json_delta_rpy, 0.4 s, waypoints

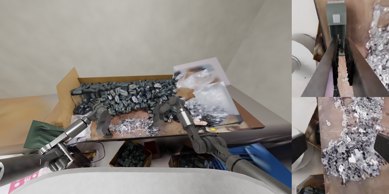R 586 -31 126, 2 49 -87, 100 -2 1, 94. L 533 330 57, 0 0 -100, 100 -7 0, 7. Base. Camera 58 1 858, 77 0 -64, 1 -100 1

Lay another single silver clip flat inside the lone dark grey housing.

{"right": {"position": {"x": 0.2, "y": -0.1, "z": -0.1}}, "left": {"position": {"x": -4.2, "y": -0.1, "z": -1.1}, "rotation": {"roll": 0.0, "pitch": 0.0, "yaw": 1.9}, "grip": 0.00}}
